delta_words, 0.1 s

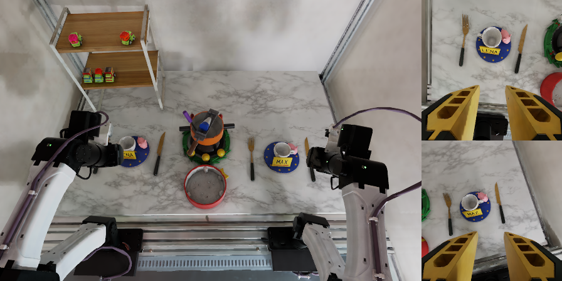R 345 652 316, 12 84 53, 97 0 -22, 37. L -302 662 326, -2 91 41, 100 -2 9, 36. Camera 850, 1 86 50, 100 -1 0

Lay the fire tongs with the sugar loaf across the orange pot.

R right 0 open 1 L left 45 up 9 away 2 tipaway 8 ccw 5 tipleft 2 open 1
